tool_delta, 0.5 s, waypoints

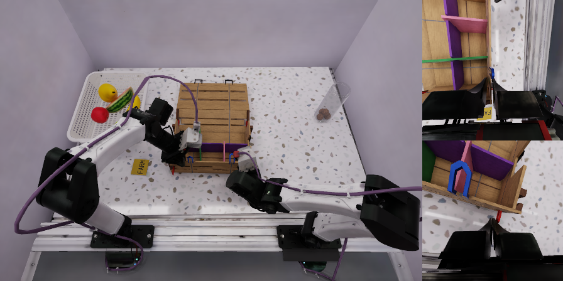R 127 809 311, -8 65 76, 95 -18 25, 0. L -95 753 350, 65 76 -12, -2 -14 -99, 12. Camera 850, 0 87 50, 100 0 0

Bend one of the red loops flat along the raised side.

R510517505530509476500 L499499501500500500500
